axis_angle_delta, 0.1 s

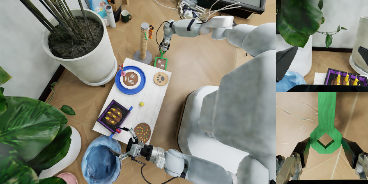R 362 -594 52, -1 0 -100, 99 14 -1, 54. L 454 276 489, 100 -1 -1, -1 -100 4, 100. Camera 357 189 1068, 10 -27 -96, -94 -33 0

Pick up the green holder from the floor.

right position: 0.3 0.1 2.4; rotation: 0.22 -0.86 0.46 0.5; gripper: 1.3
